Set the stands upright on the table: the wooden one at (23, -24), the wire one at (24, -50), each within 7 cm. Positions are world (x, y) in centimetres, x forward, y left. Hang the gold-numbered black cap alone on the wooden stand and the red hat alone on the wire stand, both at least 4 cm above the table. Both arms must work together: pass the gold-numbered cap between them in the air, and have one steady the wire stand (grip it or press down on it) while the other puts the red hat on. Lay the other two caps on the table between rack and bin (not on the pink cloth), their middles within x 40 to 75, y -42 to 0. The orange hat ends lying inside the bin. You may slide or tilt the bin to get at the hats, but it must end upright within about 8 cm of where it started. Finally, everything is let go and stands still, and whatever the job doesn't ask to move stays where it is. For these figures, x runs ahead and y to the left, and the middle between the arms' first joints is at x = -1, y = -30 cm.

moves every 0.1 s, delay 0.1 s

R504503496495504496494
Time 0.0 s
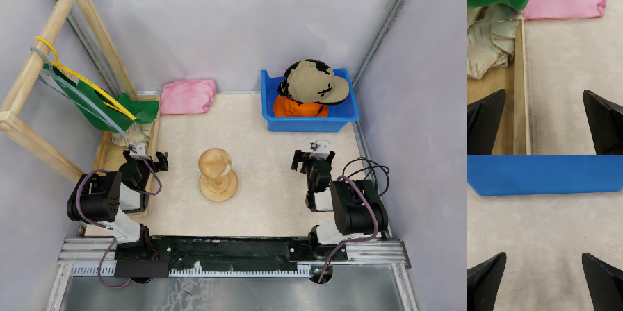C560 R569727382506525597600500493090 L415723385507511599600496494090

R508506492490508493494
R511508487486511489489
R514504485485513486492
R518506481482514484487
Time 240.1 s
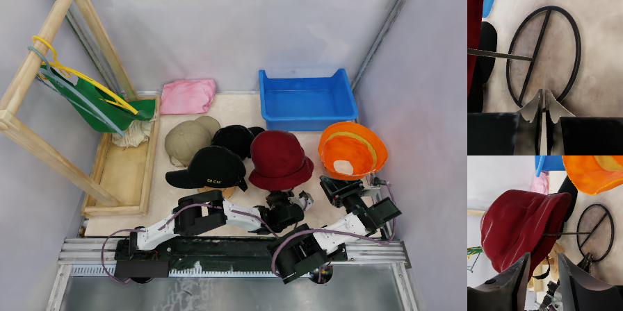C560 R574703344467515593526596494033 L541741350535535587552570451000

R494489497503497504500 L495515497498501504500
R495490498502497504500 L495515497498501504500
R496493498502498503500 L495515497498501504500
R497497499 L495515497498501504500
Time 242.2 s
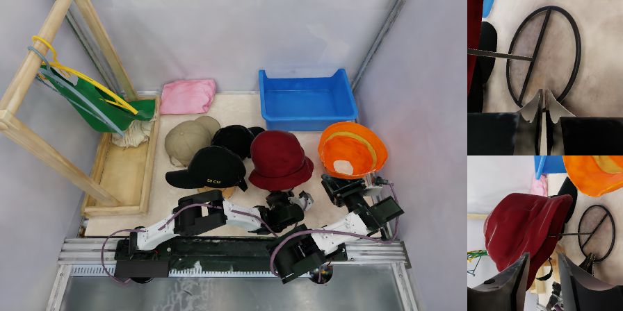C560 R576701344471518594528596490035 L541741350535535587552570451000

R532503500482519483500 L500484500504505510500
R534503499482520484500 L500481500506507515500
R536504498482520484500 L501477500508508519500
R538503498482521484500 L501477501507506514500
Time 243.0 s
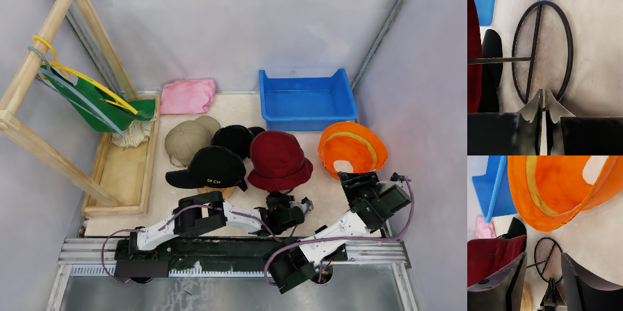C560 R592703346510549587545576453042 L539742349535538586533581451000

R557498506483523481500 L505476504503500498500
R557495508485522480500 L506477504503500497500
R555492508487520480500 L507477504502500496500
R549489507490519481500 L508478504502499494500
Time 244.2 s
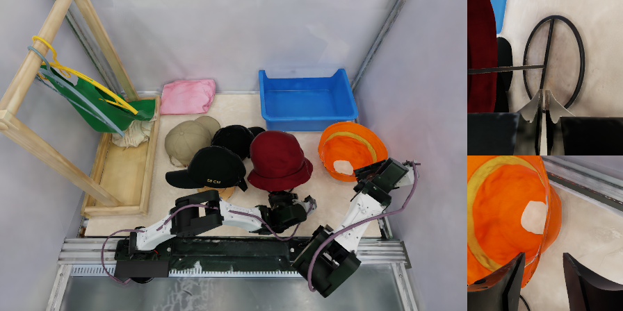C560 R613710350546566559541544420045 L542736349537536585533581451000

R522481507500507490500 L497503500
R519481506501506490500 L497504500
R516481505502505491500 L497505500
R514481505502505492500 L498505500
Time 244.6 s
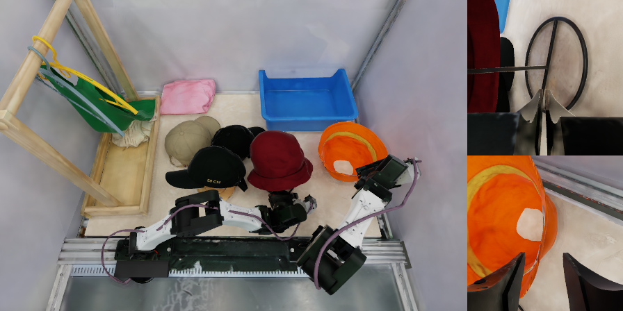C560 R616710351549566556540540417045 L541735350537535586534581452000

R513482505502504493500 L498505500
R512482505503504493500 L498505499
R511484504503503494500 L498506499
R508490502502502496500 L498505499
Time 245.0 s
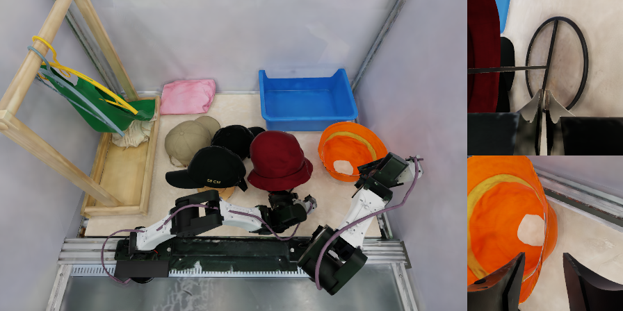C560 R618707352553564556540539417045 L541735350537535586534581452000

R504495501 L498505500
R501498500 L498505500
L498505500
L498505499
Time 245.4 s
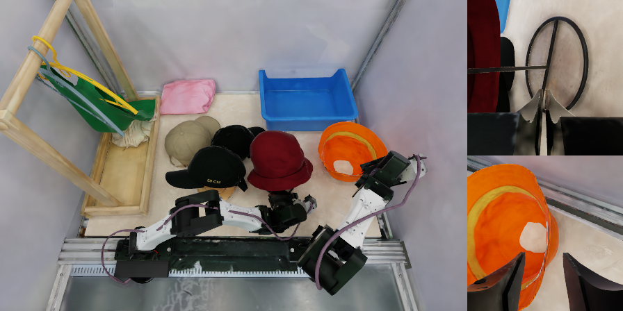C560 R619705352556561556540539417045 L541735350537535586534581452000

L498505500
L498505500
L498505500
L498505500
L498505499
L498505499
L499504499
L499503500
L499502500
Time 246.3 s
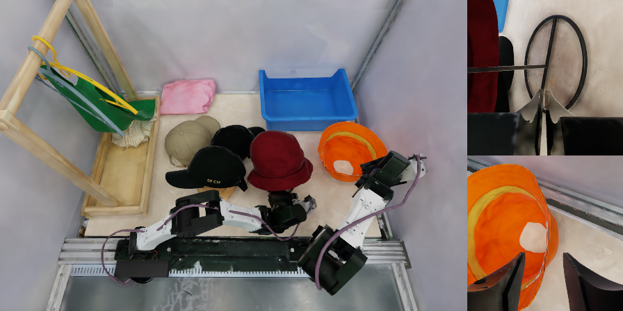C560 R619705352556561556540539417045 L541736350537535586533581452000

hold
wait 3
R501511503 L496497491500507500514
R502520506 L491495481500514500513
R504529509 L489490473499521499526
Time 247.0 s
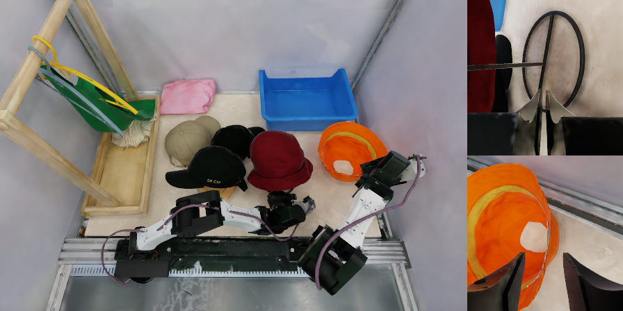C560 R619705353556561556540539417045 L539739349536537586530582452006

R504535510 L497474468499526494515
R506533512 L503474464498529494524
R508528514502501497500 L505474463498530493514
R508517512503501497500 L513471474499523491510
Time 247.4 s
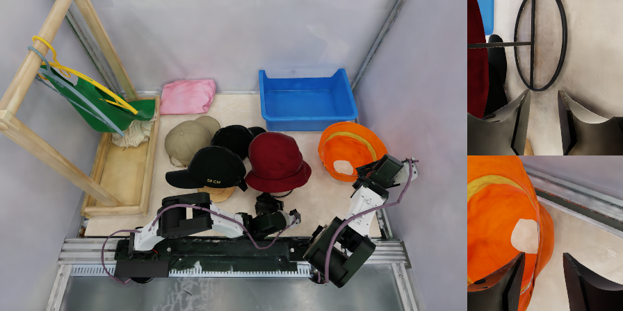C560 R619715354553565554539538416045 L531740342548540578517583447029

R506507509503501496500 L516475482499516491500
R506498505503502496479 L520476491500509491500
R504497503502502497479 L517477494500506491500
R503501501501502498484 L514479495500504492500
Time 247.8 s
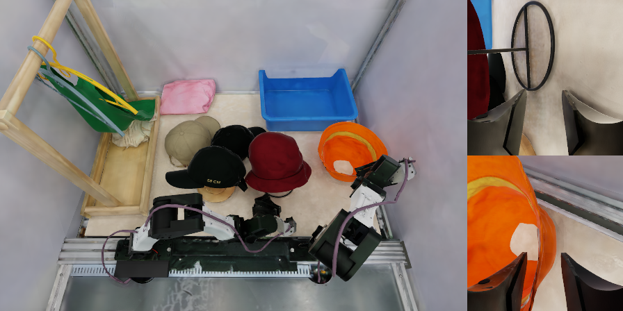C560 R621719357554563556540539417033 L531738337561540569509582443039

R502502500 L513479496500504492500
R501502499 L511480497500503493500
R501503499 L508483498500502494500
R501502499 L505489499500501496500
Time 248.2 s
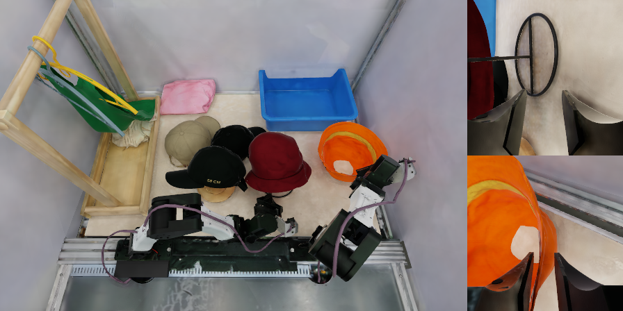C560 R621719357555562556540539417025 L533735336565537567511581443039

R500500500500500500475 L502497500
R500501500500500500475 L499502500
R499502499499500500485 L498504500
R500507494496500500494 L498504500
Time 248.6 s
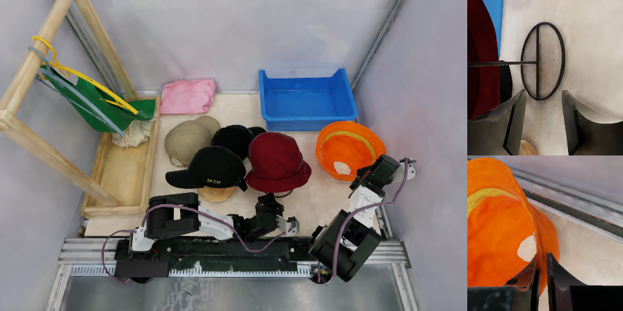C560 R621717359556559558539543419007 L534732336566535566514581443039

R500508492494500500494 L498503500
R500508492494500500495 L498503500
R500508492495500500495 L498503500
R500508492495500500495 L498504500
R500508493495500500495 L498503500
R499508494495500500495 L499503500
R499508494495500500495 L498503501
R499508494495500500495 L498503501
R500496493495500500495 L498503501
R499484493495500500495 L498503501
R499475494496500500495 L499503501
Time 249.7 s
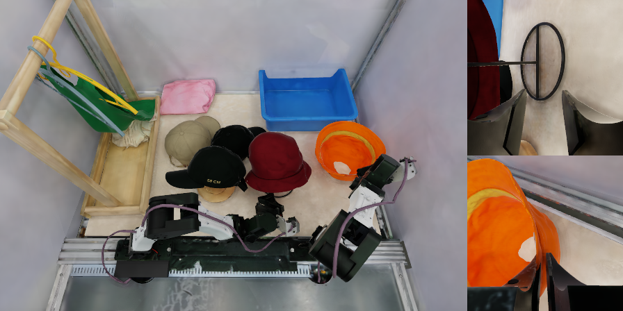C560 R621717359556559558540542418006 L534732336567535566514581443039

R498470496 L499503501
R498468500 L499503501
R497472505504499501495 L499503500
R498470508507499501495 L499503501
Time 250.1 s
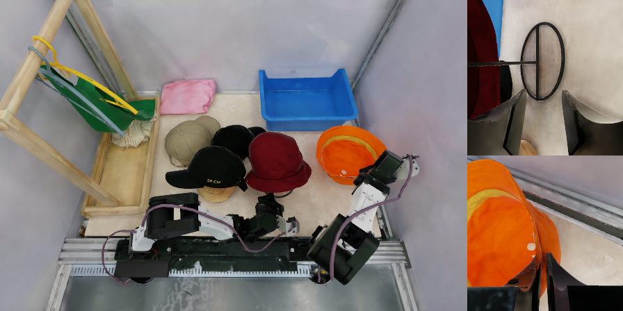C560 R622714355556565551540533414006 L534732336566535566514581443039

R498469511509499501495 L499502500
R498467512510500501495 L499502501
R498465514511500501495 L499502500
R499463515513500501495
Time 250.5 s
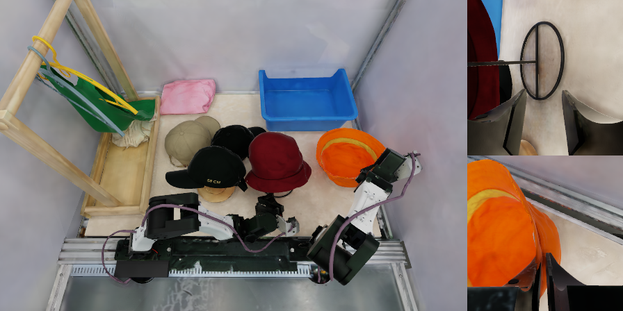C560 R621713353556567548540529413005 L534732336566536566513581443039

R500462516514500500495
R500460518515500500495
R500461520516500500495
R501462521517500499495
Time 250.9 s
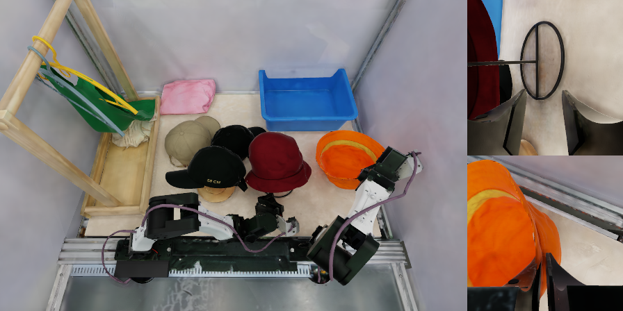C560 R621712352555570546540526412005 L534732336566536566513581443039

R502462523518500499495
R502463524519500499495
R502462524519500499495
R502463524519500499495
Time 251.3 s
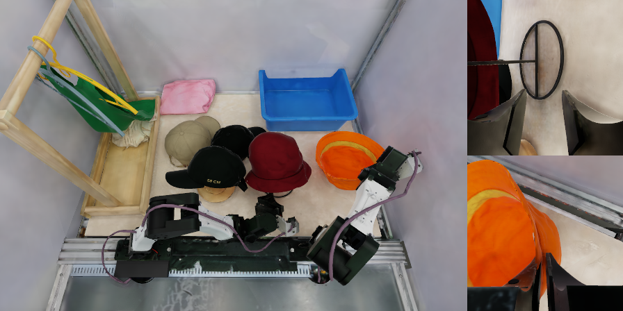C560 R621711351555571545540525412005 L534732336566536566513581443039

R502464523519500499495
R501471521517500499495
R501481517513500500495
R501490512509501501495
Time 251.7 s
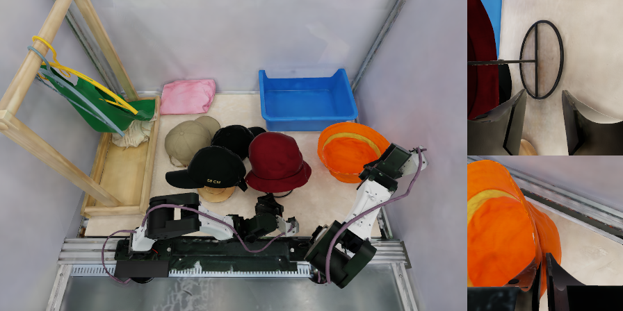C560 R621705354556566551541532414005 L534733336566536566513581443039

R502495508505501501495
R502498504
R502500502
R501502500
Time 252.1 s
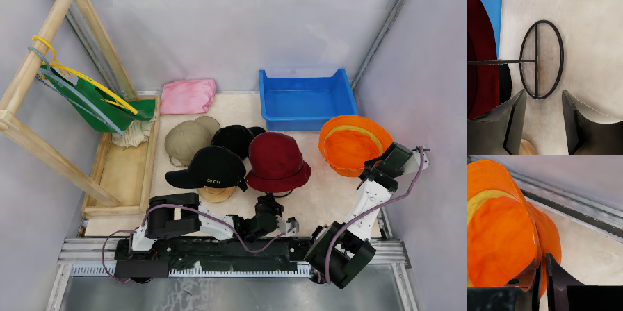C560 R621701357556561556540539417005 L534733336566536566513581443039

R501503499
R501503498
R500502498
R499502499
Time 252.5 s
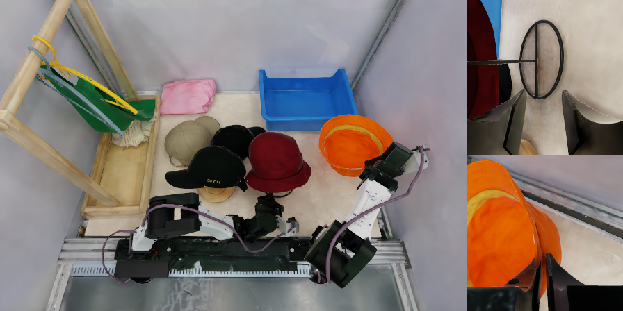C560 R621702357556562556539540417005 L534733336566536566513581443039

R499501499
R500501498
R500501498
R500501498
R499502499
R495494508499493504495
R490487517498485508495
R484476530499479512495
R477472538500475514495
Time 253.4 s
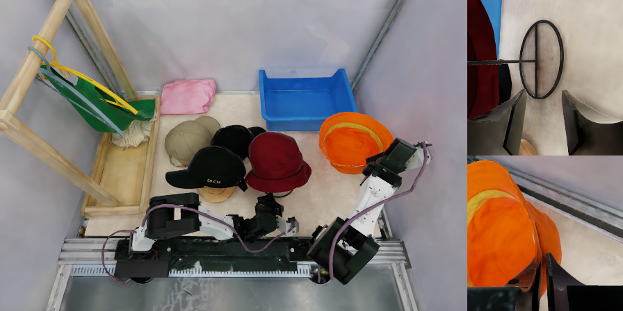C560 R621698361551563559543541419005 L534733336566536566513581443039

R469472545500476515495
R463473550501478515495
R461480548501481513495
R464485543501486511495
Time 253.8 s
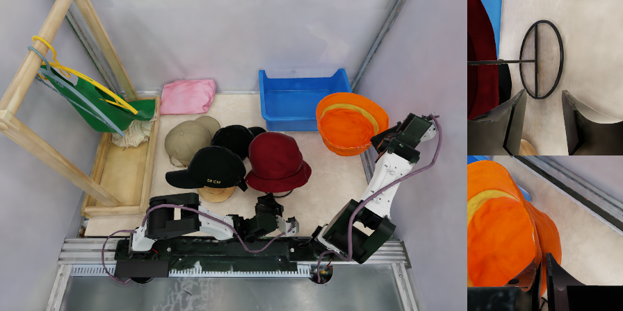C560 R618686376533564569554547431005 L534733336566536566513581443039

R470490537501491509495
R478495526500495508495
R481495528500496507495
R482495531500496506495
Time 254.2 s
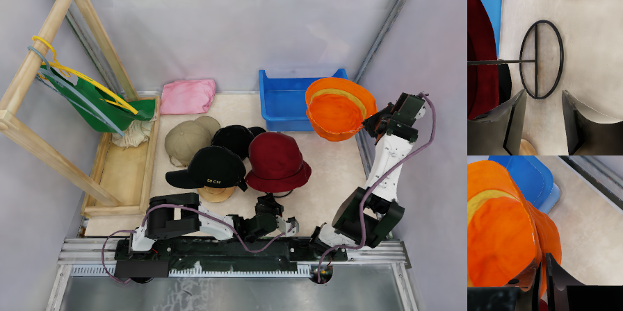C560 R611681388522564574559551438005 L534733336566536566513581443039

R481493539501495505495
R483497531501496504495
R484501531500497503495
R485502533501497502495
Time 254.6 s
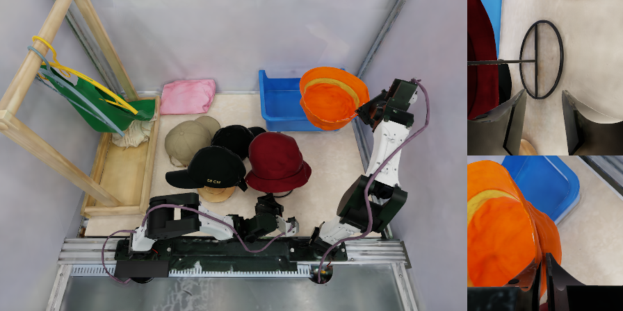C560 R607678398516563576561554442005 L534733336566536566513581443039

R485499542502496502495
R487501534501496502495
R489503535502496501495
R489504536502495500495
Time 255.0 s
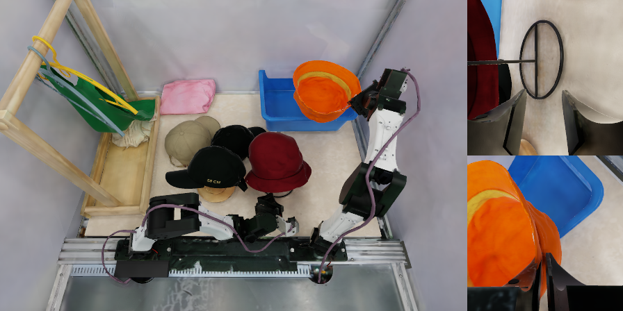C560 R603679410511563576564554445005 L534733336566536566513581443039

R486505543503494499495
R487504537503494499495
R488509536502493499495
R489511536502493498495
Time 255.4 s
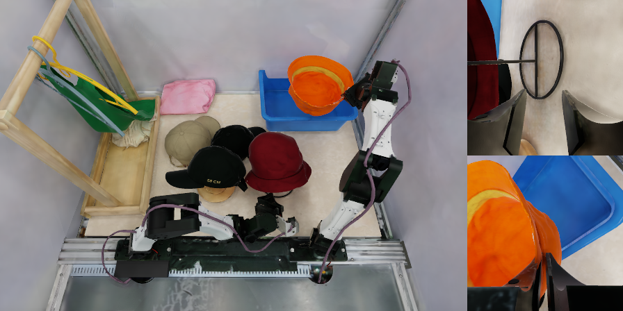C560 R600681421507563577566555449005 L534733336566536566513581443039

R489512542503491497495
R488513534502491497495
R487518532502490497495
R487519532502488497495
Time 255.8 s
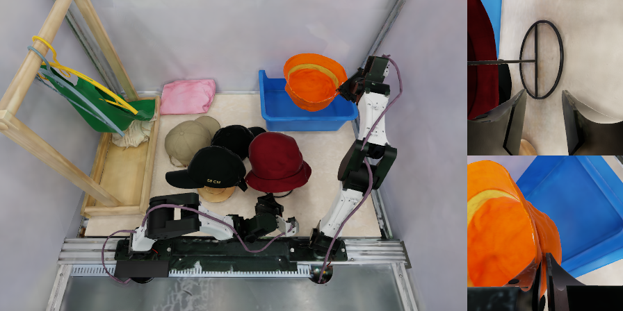C560 R598686431505563578570553453005 L534733336566536566513581443039

R487520537503487496495
R487516532503488497495
R486522529502487497495
R486524527502486497495
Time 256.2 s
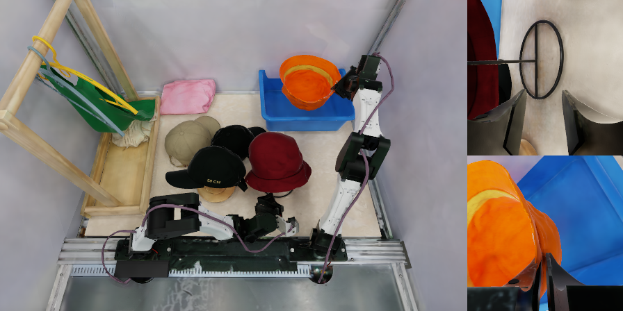C560 R597694441500563578575551458005 L534733336566536566513581443039

R486526532503485497495
R487523526503487497495
R486529521502487498495
R486528516502489498495
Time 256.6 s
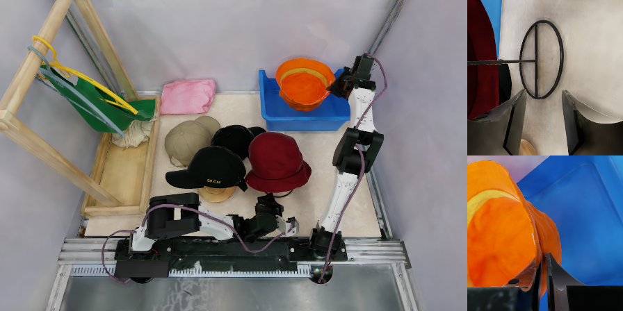C560 R596701448495562578579550465005 L534733336566536566513581443039

R488522516503490498495
R489521513504492499495
R489518509504493499495
R490515506504495500495
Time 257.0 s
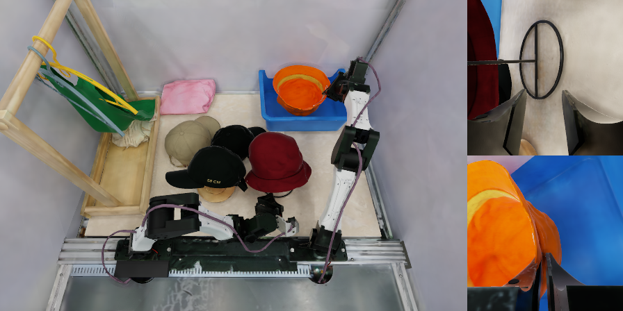C560 R595711451491564577582548469005 L534733336566536566513581443039

R490513503502495500495
R490513501502496501495
R490512501502496501495
R489515500501496501495
